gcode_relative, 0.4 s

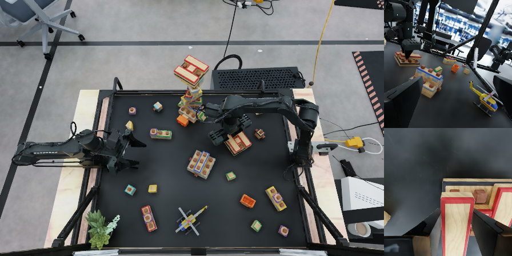R 88 -151 53, -15 -9 -98, 51 -86 0, 31. L -27 217 181, -17 -99 1, -92 16 36, 80. Camera -295 17 1010, 41 0 -91, 0 -100 0

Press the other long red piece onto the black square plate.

T1 G91 G1 X0.6 Y-0.7 Z-6.7 A0.0 B0.0 C0.0 S0.2
